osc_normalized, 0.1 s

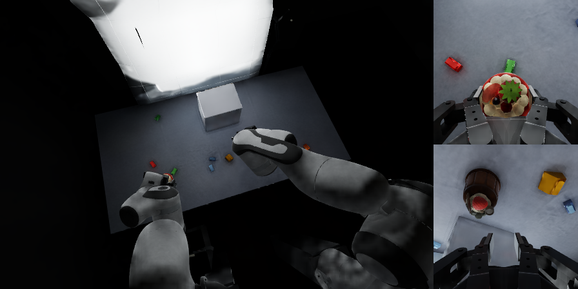R 652 -27 107, 50 31 -81, -53 85 0, 30. L 557 344 74, 41 -22 -88, -51 -86 -2, 53. Camera 356 166 1009, 30 -9 -95, -29 -96 0

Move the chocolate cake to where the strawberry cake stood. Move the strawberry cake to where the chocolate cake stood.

[-0.012, -0.034, -0.003, -0.006, 0.000, -0.003, -0.66, 0.000, 0.000, 0.000, 0.000, 0.000, 0.000, 0.70]
